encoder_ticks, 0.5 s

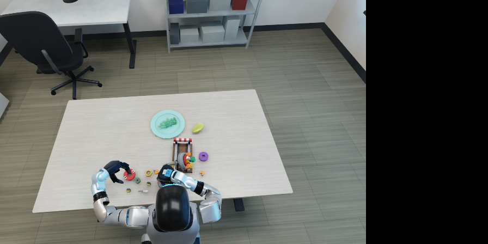R joints -38 -23 51 -19 -58 7 38, 210 38 97, -43 8 -90, 32 95 -6, 21, tips -54 68 112, -50 95 119, -62 49 36. L joints -17 55 9 28 -2 -34 -51, 240 262 147, -34 -47 -81, 82 -57 -1, 47, tips 4 53 125, 5 109 132, 42 42 54. Camera -154 -32 1215, 56 -3 -83, -7 -100 -1
1618,1781,2633,1837,1392,2129,2485,21,-54,68,112,-50,95,119,-62,49,36,1850,2676,2156,2364,2028,1657,1466,47,4,53,125,5,109,132,42,42,54

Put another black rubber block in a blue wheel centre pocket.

1608,1813,2663,1925,1377,2104,2423,4,-54,68,112,-50,96,119,-62,49,36,1850,2676,2156,2364,2028,1657,1466,51,4,54,125,4,109,132,42,42,54
